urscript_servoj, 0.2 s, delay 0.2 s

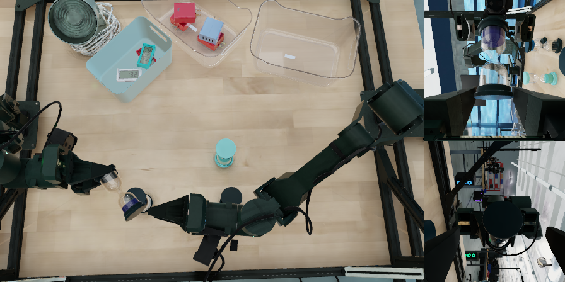R joints 37 128 81 47 41 -90, -245 87 207, 11 99 0, 0 0 100, 79. L joints -55 77 14 64 -55 -90, -166 182 206, -2 -100 1, -1 -1 -100, 46. Camera -308 -4 909, 27 -2 -96, -4 -100 1
servoj([0.6439, 2.2367, 1.4120, 0.8231, 0.7181, -1.5713]) # right
rq_move(2) # right
servoj([-0.9516, 1.3496, 0.2427, 1.1146, -0.9518, -1.5768]) # left
rq_move(109) # left

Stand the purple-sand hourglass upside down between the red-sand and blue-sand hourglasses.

servoj([0.6132, 2.2938, 1.5226, 0.7696, 0.6903, -1.5708]) # right
rq_move(1) # right
rq_move(255) # left
